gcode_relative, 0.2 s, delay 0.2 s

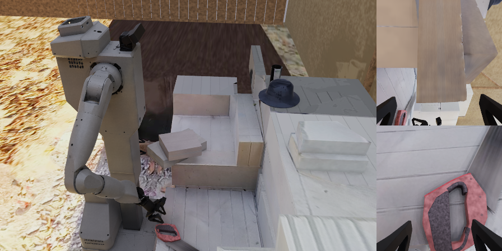R 289 -298 115, 68 -6 -73, -2 -100 6, 66. L 75 186 223, 99 -16 3, -2 3 100, 90. Camera 580 -1529 1608, -10 82 -56, 99 12 0

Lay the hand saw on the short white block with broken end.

T1 G91 G1 X3.3 Y0.4 Z-10.6 A0.0 B0.0 C0.0 S66.2
T2 G91 G1 X0.0 Y0.0 Z0.0 A0.0 B0.0 C0.0 S90.0
